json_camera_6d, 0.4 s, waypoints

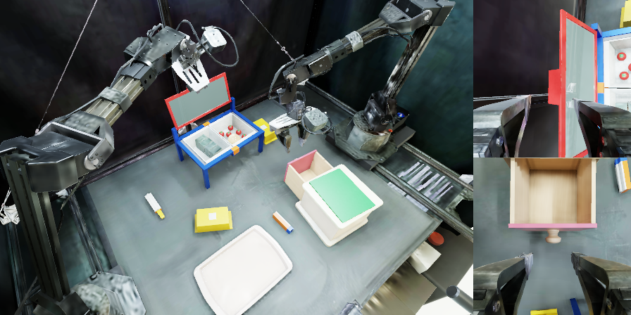R 180 -33 785, 18 84 51, -87 38 -32, 48. L -133 -228 724, 0 4 100, 57 82 -3, 47. Camera 681, 0 -65 -76
{"right": {"position": [0.180, -0.033, 0.785], "rotation": [0.462, 0.383, -0.800, -0.867, 0.383, -0.318], "gripper": 0.048}, "left": {"position": [-0.133, -0.228, 0.724], "rotation": [0.818, -0.574, 0.027, 0.575, 0.818, -0.033], "gripper": 0.047}}

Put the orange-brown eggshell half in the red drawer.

{"right": {"position": [0.175, -0.039, 0.784], "rotation": [0.451, 0.395, -0.800, -0.877, 0.364, -0.315], "gripper": 0.048}, "left": {"position": [-0.130, -0.228, 0.724], "rotation": [0.821, -0.570, 0.016, 0.570, 0.821, -0.036], "gripper": 0.046}}
